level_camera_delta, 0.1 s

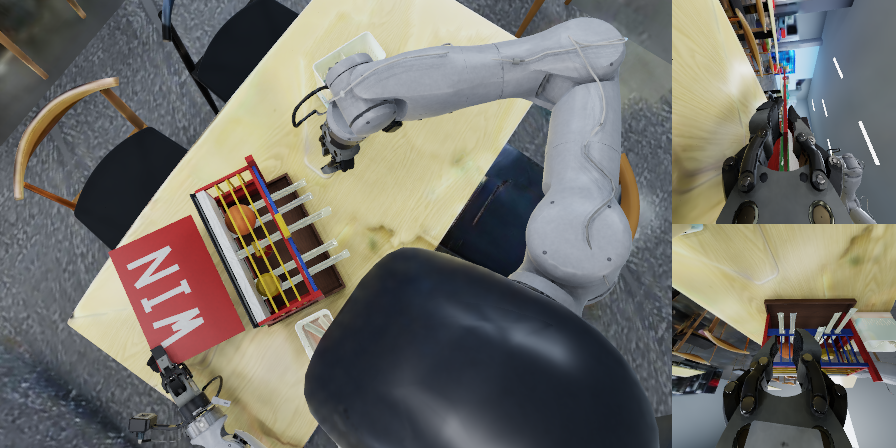R -10 967 287, -19 98 -10, 46 0 -89, 21. L -349 1061 -79, -59 0 80, 7 -100 5, 5. Camera 1179, 0 99 16, 100 0 0

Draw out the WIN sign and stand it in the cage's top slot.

R500500500500500500499 L510456504492500518495
